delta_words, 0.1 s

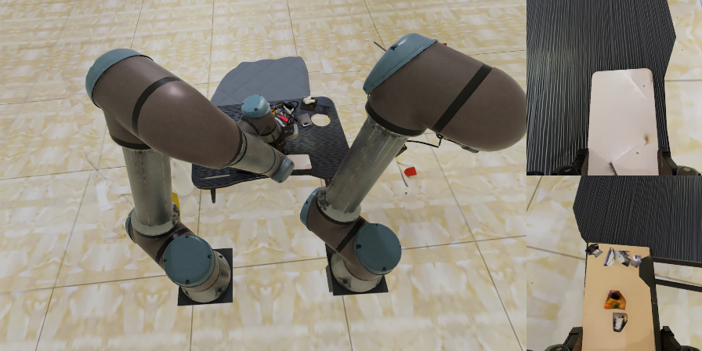R 415 907 617, -33 94 -7, -25 -1 97, 71. L 66 916 572, 33 94 -3, 3 -4 -100, 63. Camera 930, -2 87 49, 100 2 0

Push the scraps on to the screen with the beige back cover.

R left 22 tipleft 1 close 10 L tipaway 0 close 10
